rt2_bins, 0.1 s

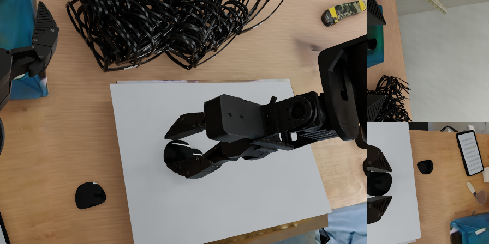R 290 -28 122, 0 42 -91, 100 -2 0, 43. L 482 239 240, 95 -13 -30, -14 -99 0, 108. Camera 153 196 759, 26 -34 -90, -10 -94 33

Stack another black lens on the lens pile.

0 127 122 127 127 127 138 172 128 128 128 128 128 128 0
